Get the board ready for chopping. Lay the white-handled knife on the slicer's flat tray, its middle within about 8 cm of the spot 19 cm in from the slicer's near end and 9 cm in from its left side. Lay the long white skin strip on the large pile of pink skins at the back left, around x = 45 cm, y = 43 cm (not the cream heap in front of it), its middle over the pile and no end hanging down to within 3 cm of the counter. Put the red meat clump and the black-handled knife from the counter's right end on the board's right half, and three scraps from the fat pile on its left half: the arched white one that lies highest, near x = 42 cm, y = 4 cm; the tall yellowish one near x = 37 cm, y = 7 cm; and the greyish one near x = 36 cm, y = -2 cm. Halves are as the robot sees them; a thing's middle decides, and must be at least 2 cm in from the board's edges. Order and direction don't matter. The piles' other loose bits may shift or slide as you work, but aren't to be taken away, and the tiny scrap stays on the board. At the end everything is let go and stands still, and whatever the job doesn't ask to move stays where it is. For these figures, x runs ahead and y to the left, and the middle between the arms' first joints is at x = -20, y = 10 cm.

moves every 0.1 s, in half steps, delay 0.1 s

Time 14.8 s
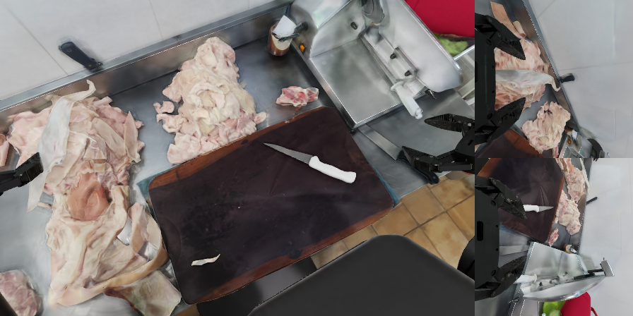C569 R606662324445561557570497571095e622637210 L383651310508560580599502489095e428632198

R592666493458498465500e576458541
R605670477457496458500e578452548
R605642466462494460500e565454542
R576590469475494472500e541468530
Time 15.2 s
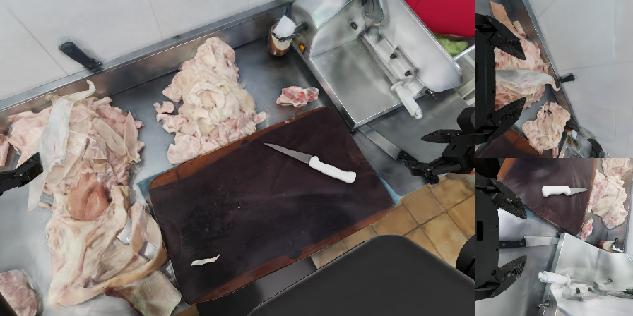C569 R625693322463585537569499572095e634630217 L383651310508560580599502489095e428632198

R537538485488498486500e518484514
R509510495
hold
hold
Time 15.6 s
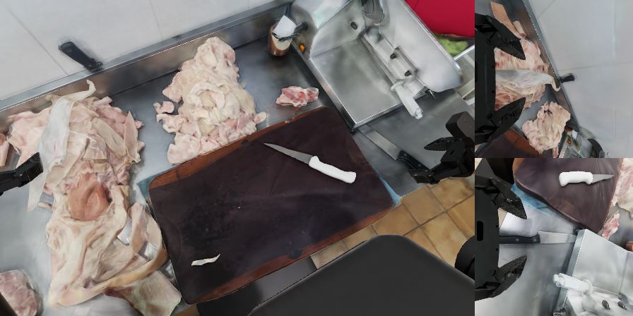C569 R631700320470591530568499573095e639627220 L383651310508560580599502489095e428632198

hold
R504506500500500500460
R506510502500502500460
R506512502498502499460
R502510505499502502460
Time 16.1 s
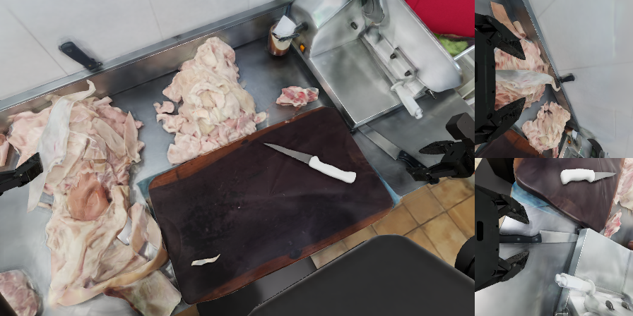C569 R632702319471591529569499573067e639627220 L383651310508560580599502489095e428632198

R501504507500502500460
R498500504500500500460
R497498503502498501464
R497498501502500501470
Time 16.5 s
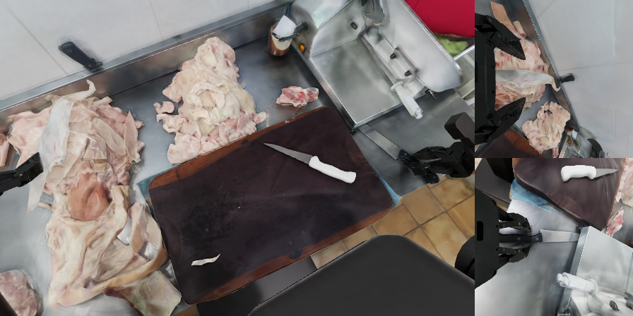C569 R633703320471591529569499572031e639627221 L383651310508560580599502489095e428632198

R500498500500500500470
R499498502500500500470
R508492492496500498490
R515486485495500496490
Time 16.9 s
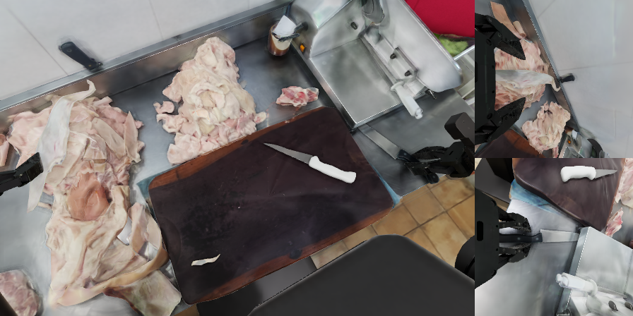C569 R633703320471591529569499572031e639627221 L383651310508560580599502489095e428632198

R534468471492500488490
R548456457487500484490
R561442448483498480490
R569434438480498476490
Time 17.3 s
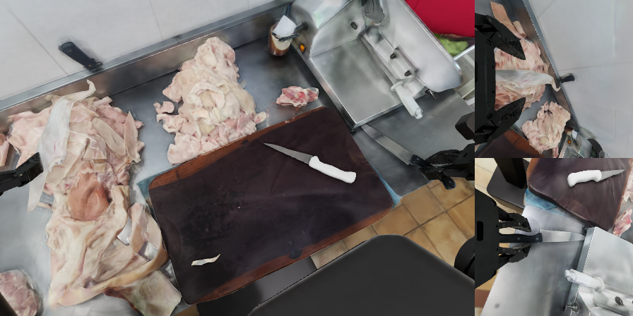C569 R640696312478595522570500572031e643621219 L383651310508560580599502489095e428632198

R539420454494488489490
R505414472505478504490
R484422476510474513490
R474430478512470514490
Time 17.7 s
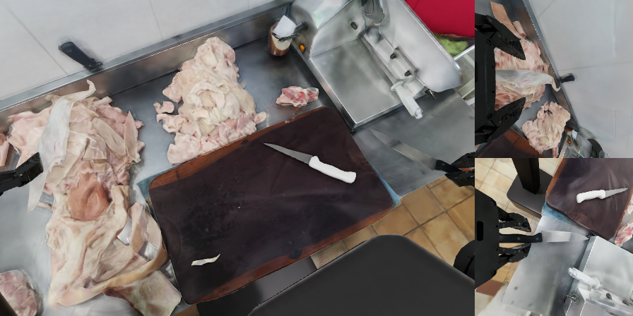C569 R645680305479596516561500579031e647612214 L383651310508560580599502489095e428632198

R466436477509468515490
R464440478509468515490
R468452482508474512490
R474462485505478509490e508468486
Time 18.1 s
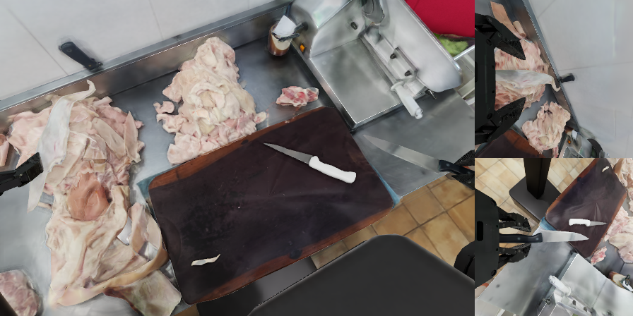C569 R637668301464592516540500591031e645609208 L383651310508560580599502489095e428632198

R486480492503488503490e510470491
R502494494
hold
hold
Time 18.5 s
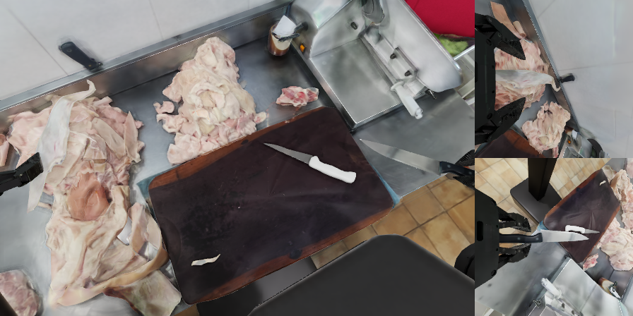C569 R635664299461591515534499594031e646606206 L383651310508560580599502489095e428632198

hold
R490504504e503498503
R462516519502496501490e508498512
R420530531503492503490e513496525
R382542533505490504490e518494536
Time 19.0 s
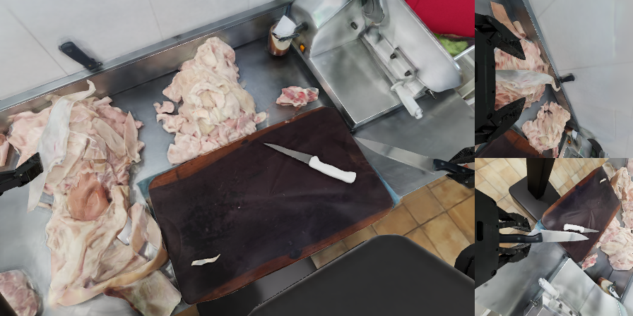C569 R630666302461591516533498594031e647606208 L383651310508560580599502489095e428632198

R355552519502486505490e521492543
R339560495500484504490e522490551
R337562470499486502490e521490554
R347560442496486500490e519490553
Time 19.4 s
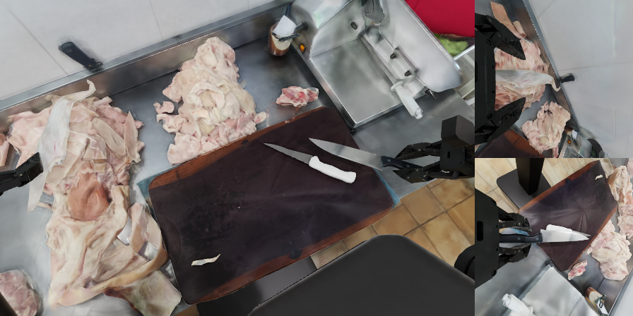C569 R602677306458589517528495596031e651604216 L383651310508560580599502489095e428632198

R366552422494484500490e517490553
R389542412494484498490e514488549
R417532413493488497490e511490541
R443522424494490498490e506494531
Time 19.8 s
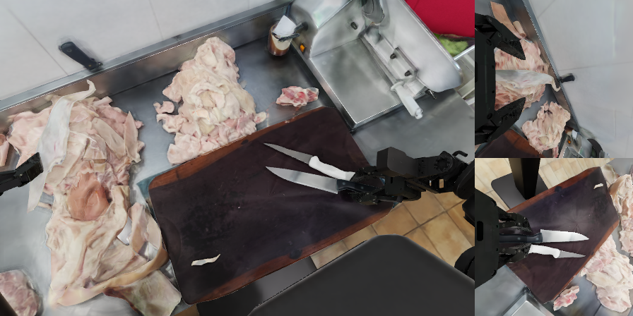C569 R578687292458590511520497598031e654602226 L383651310508560580599502489095e428632198

R466510453496492498490e503496519
R486504477e501498509
R494500498
hold
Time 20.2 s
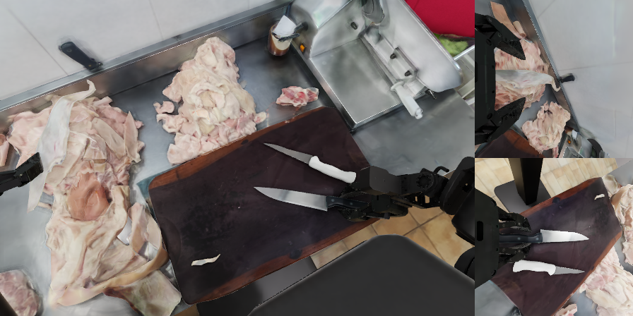C569 R572689284459591507516499599031e655601229 L383651310508560580599502489095e428632198

hold
hold
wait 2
R500502500
R500506500
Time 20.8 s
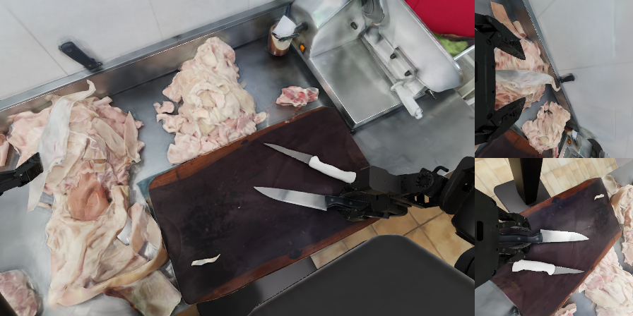C569 R572689284459591507516499599031e655602229 L383651310508560580599502489095e428632198

R500508500
R500508500
R500508500
R500508500
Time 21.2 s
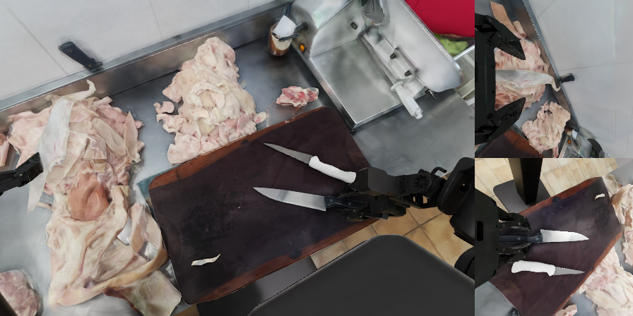C569 R572691284459591507516499599031e655602230 L383651310508560580599502489095e428632198

R500508500
R499508502
R502508501
R502508501
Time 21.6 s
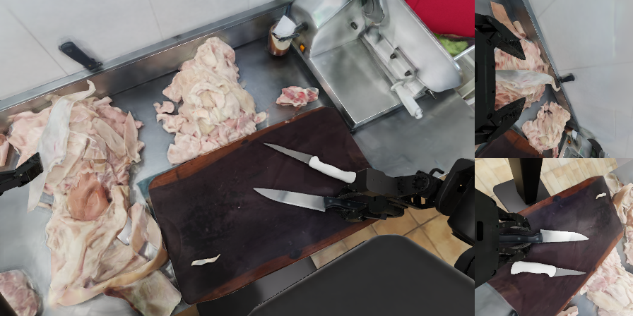C569 R572692284459591507516499599031e655602230 L383651310508560580599502489095e428632198

R500508500
R501510498
R500508500
R500508500
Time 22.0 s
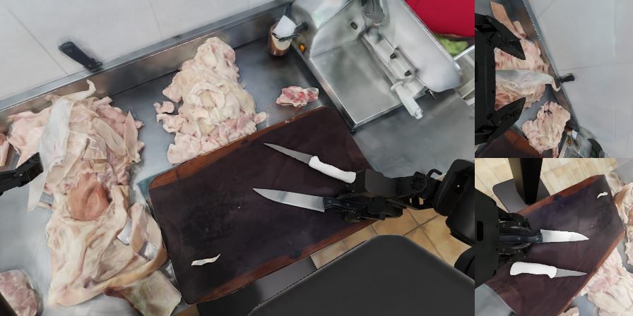C569 R572694284459591507516499599031e655602231 L383651310508560580599502489095e428632198

R499508502503500499490
R502508501
R504510500
R500500500
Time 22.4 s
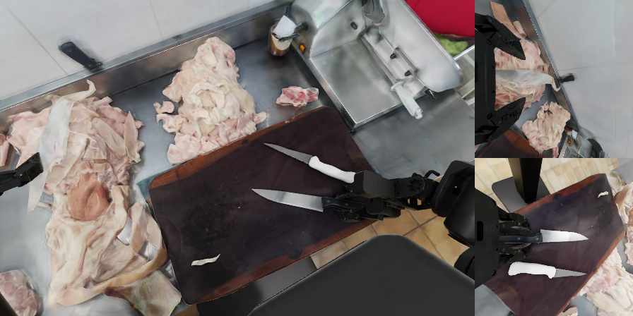C569 R571694285458591509516498599031e655603231 L383651310508560580599502489095e428632198

R500500500500500500490
R500498500
hold
hold
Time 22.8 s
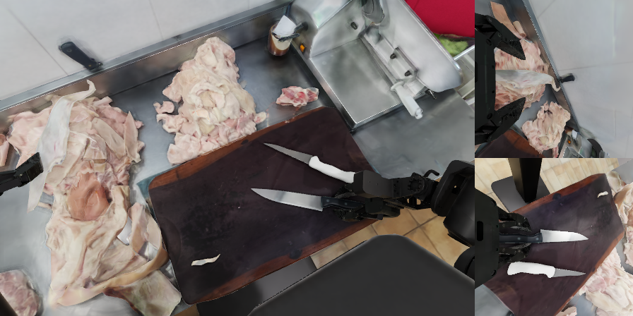C569 R571694285458590509515497599031e655603231 L383651310508560580599502489095e428632198

R502500496500500500540
R502500496500500500540
R498488499500498500540
R499476502500496500540
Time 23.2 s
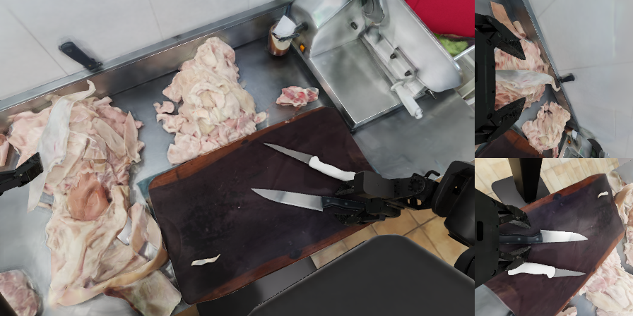C569 R571694285458590509515497599059e655602231 L383651310508560580599502489095e428632198

R496456509500488500529
R494440515500482500519
R490440524503478499508
R489448526503478499500
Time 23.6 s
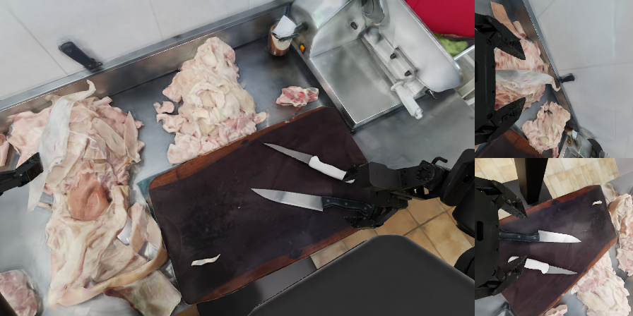C569 R570685286457590504506498600094e656600234 L383651310508560580599502489095e428632198

R492468518502486501500
R497488512
hold
hold
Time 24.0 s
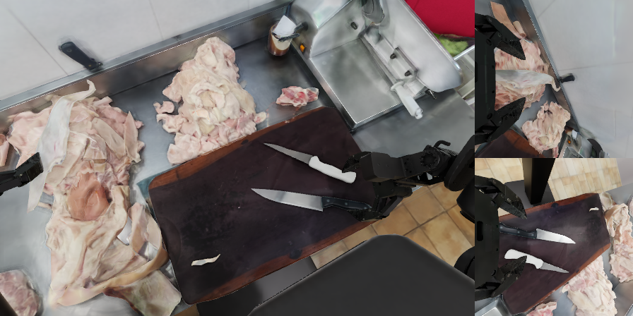C569 R569679289457590501498498600095e656598238 L383651310508560580599502489095e428632198

R502502501e500500504
R505506504499502497500e502496512
R508510508497504497500e502490520
R508514512497506497500e503484529
R514518519498508495500e503480534
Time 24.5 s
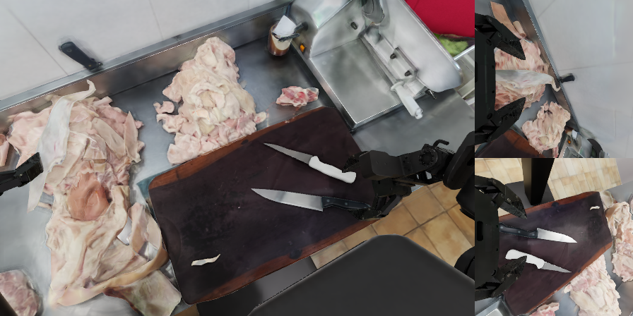C569 R569680290458591501500499600095e656597241 L383651310508560580599502489095e428632198

R517522520496508494500e502476542
R519524523497510492500e499472549
R520524526498512490500e496470555
R521524528496512490500e494470560
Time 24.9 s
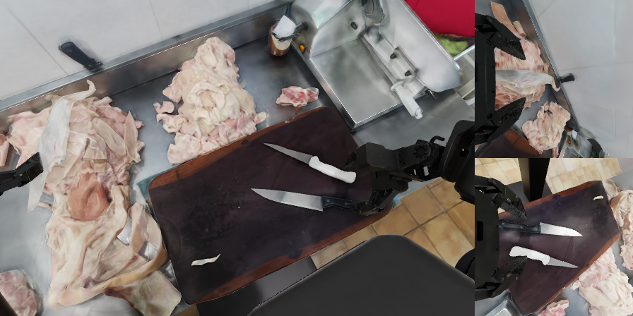C569 R572685294462592502508501600095e656592250 L383651310508560580599502489095e428632198

R521524533497512488500e489470567
R520524535497514486500e484470569
R516522533497514486500e479470571
R514518534497514486500e473472573
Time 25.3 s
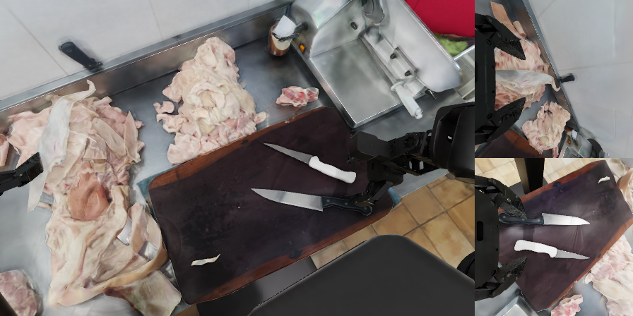C569 R576689300469595503519503598095e654587263 L383651310508560580599502489095e428632198

R508516532498514484500e467476573
R505516528498512484500e463480573
R497512527498510484500e460484570
R495512517496512483500e457488566
